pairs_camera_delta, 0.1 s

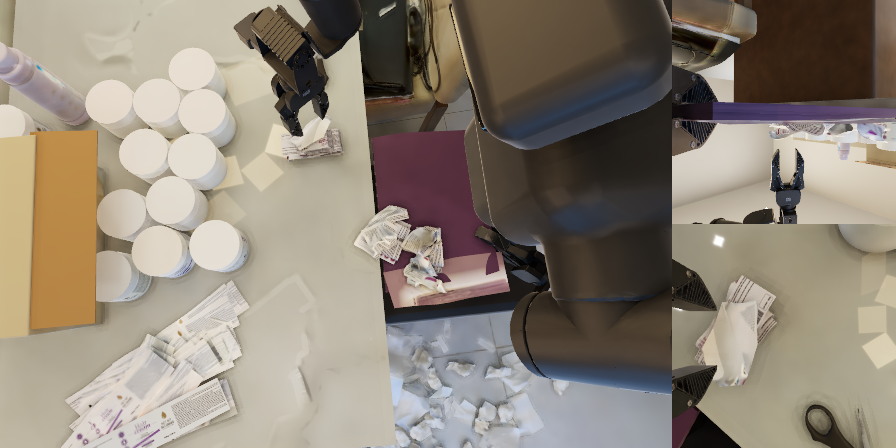R -52 -216 821, 8 24 97, 75 -65 10, 51. L 328 23 901, -83 -56 10, 0 -17 -99, 10. Camera 880, 0 -17 -99

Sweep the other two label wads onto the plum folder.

R: position x=-23 y=-27 z=+2 rotation rx=+1.0 ry=-1.0 rz=+2.7 grip=+1 | L: position x=+0 y=+0 z=+0 grip=-10
